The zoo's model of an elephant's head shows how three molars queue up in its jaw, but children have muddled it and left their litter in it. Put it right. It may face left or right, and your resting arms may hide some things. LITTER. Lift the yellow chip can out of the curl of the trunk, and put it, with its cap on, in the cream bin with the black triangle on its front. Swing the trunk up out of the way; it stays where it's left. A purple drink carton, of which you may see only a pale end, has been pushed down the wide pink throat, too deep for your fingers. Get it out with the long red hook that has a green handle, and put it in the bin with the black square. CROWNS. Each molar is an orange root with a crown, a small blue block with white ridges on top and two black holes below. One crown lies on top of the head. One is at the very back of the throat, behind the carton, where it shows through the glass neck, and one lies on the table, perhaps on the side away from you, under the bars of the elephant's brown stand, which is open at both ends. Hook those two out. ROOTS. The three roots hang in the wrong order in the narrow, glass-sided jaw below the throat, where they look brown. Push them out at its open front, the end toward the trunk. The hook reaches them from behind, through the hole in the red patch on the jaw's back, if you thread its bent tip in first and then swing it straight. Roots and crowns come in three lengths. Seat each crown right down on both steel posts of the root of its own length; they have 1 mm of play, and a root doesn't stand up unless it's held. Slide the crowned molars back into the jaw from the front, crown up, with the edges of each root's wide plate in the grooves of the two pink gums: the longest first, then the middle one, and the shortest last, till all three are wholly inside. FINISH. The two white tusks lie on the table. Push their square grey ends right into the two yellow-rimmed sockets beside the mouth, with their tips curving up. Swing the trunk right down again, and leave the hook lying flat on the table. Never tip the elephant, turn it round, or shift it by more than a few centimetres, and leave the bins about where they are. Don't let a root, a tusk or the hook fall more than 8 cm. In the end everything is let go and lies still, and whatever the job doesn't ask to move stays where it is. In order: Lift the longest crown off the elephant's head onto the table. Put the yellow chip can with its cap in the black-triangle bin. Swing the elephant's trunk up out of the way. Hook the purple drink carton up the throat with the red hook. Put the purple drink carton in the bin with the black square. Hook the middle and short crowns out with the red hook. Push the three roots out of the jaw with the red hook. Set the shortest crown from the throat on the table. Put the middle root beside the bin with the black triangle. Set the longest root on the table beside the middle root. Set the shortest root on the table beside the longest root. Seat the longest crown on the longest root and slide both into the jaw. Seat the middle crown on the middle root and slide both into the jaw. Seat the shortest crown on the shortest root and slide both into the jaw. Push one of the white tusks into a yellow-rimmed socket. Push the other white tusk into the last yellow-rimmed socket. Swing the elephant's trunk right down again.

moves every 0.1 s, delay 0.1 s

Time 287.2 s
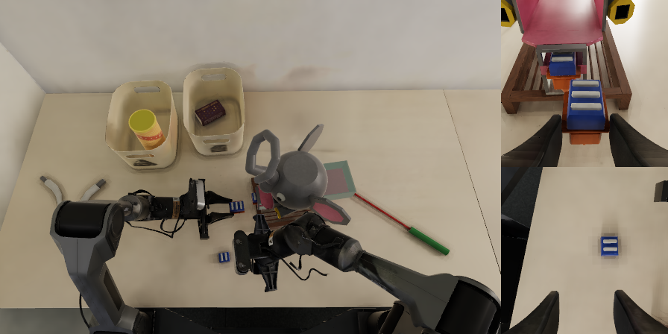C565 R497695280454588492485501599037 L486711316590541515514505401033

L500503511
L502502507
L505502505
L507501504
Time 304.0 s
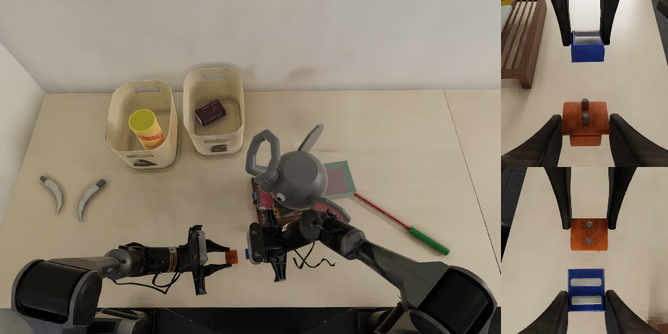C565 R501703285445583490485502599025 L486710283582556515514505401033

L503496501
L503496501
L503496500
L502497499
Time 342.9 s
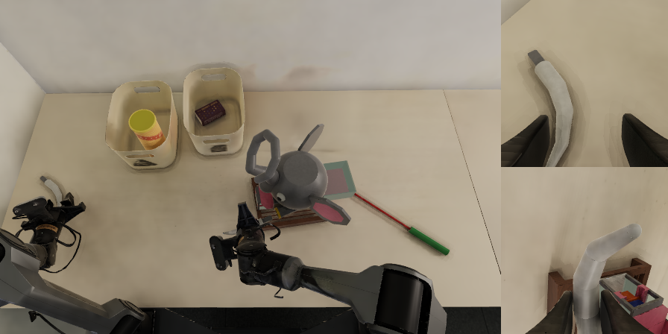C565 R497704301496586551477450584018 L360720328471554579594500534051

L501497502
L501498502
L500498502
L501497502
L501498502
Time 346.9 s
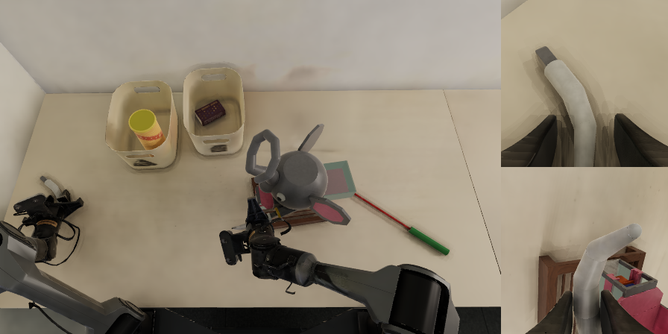C565 R503702305494586552477449583018 L354727334470552580593498536040

R508501503
R508501503
R508501503
R507501503
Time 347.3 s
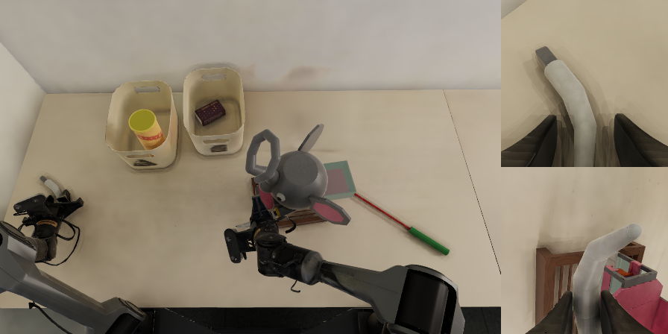C565 R505702306494585552477449583018 L354727334470552580593498536040

R508501503
R508501503
R508501503
R510501504
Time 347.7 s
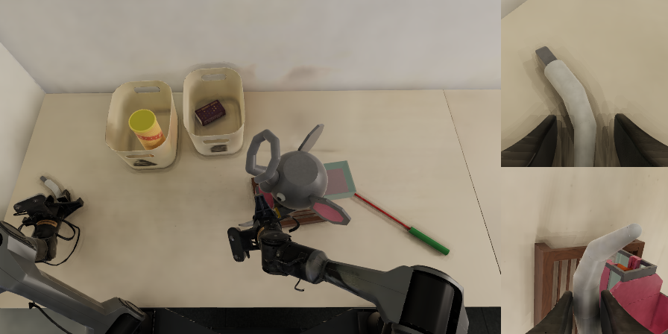C565 R506702306493585551477448583018 L354727334470552580593498536040

R512501505
R513501505
R511501505500501497490
R511502506500502496490
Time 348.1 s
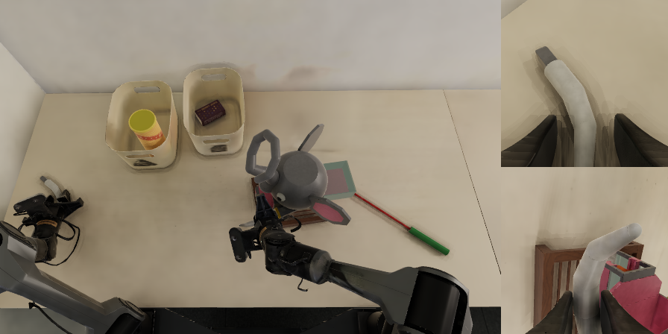C565 R506701306490585551477448582018 L354727334470552580593498536040

R512502506501502496490
R512502506501502496490
R511502506500502496490
R511502505500502496490
R511502506501502496490
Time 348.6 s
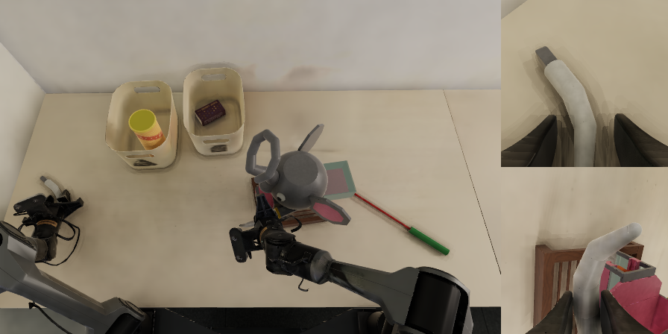C565 R506701306490586551477448582018 L354727334470552580593498536040

R511502506501503497490
R511502505501503497490
R511502505500503497490
R509503505501504494490
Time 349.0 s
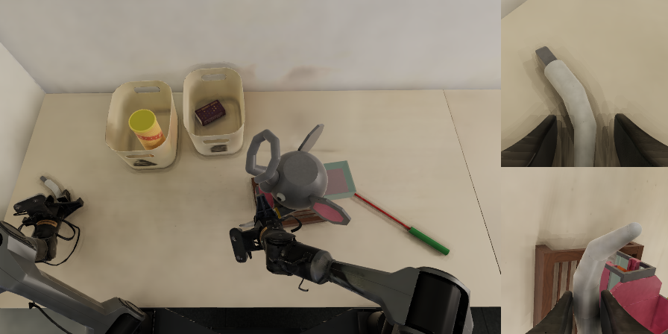C565 R506702306490585551477448582018 L354727334470552580593498536040

R507504505502506492490
R507503505502506493490
R508503505502505494490
R510502505501503496490
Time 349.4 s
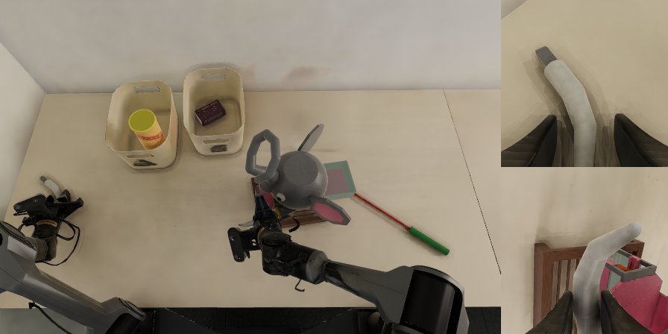C565 R506702306493585552477448582018 L354727334470552580593498536040

R512501505501502496490
R514501506500502496490
R516501507500502497490
R516501506500502496490
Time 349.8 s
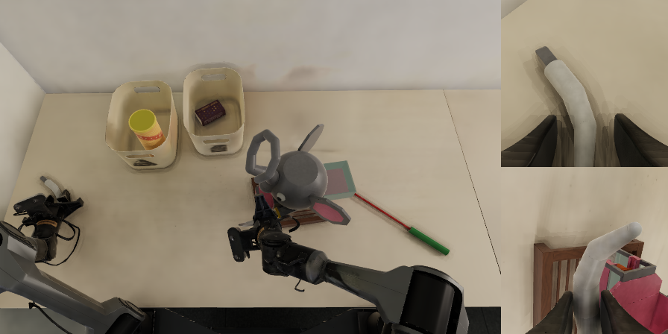C565 R506702306492585552478448582018 L354727334470552580593498536040

R515501506501503496490
R516501507501503495490
R516501507501503495490
R515501507501503495490
R515501507501503495490
R516501507501503495490
R516501507501503495490
R516501507501503495490
R515501507501504495490
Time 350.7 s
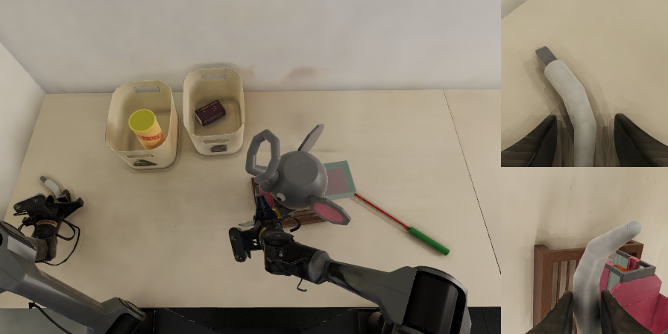C565 R506702306491585552478448582018 L354727334470552580593498536040

R516501507501504495490
R508501503500502497490
R500500500500500500490
R501500501500500499525 L500500500500500500468
R502501501500501499525 L500500500500500500468
R501500500500501499517 L500500500500500500483
R500500499 L500500500500500500491
